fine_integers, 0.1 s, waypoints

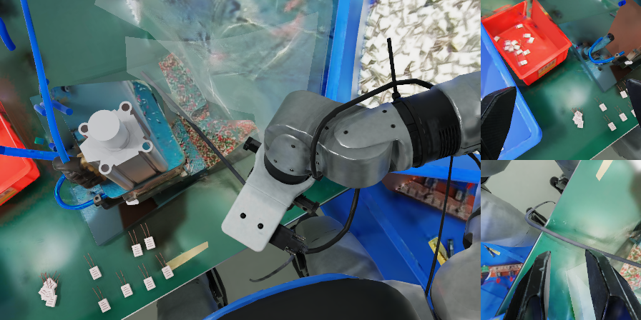R 159 -42 88, -21 23 -95, 77 63 -1, 25. L 161 285 205, 75 -30 -59, -34 -94 4, 82. Camera 103 12 747, 17 -6 -98, -34 -94 0
15874,-4185,8808,-12190,-25710,-1755,2484,16069,28499,20456,26044,-4383,13159,8220

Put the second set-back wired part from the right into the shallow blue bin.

14850,294,7111,-10741,-27282,-899,2562,16070,28505,20462,26050,-4387,13161,8220
